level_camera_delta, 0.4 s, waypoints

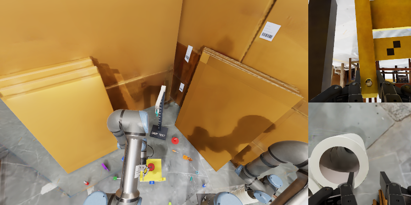R 793 1236 221, -1 100 0, -98 -1 18, 40. L -83 1188 286, -1 52 -86, 100 1 -1, 24. Camera 1576, 1 72 70, 100 -2 0

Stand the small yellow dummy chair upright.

R500500500 L486476552475525503477
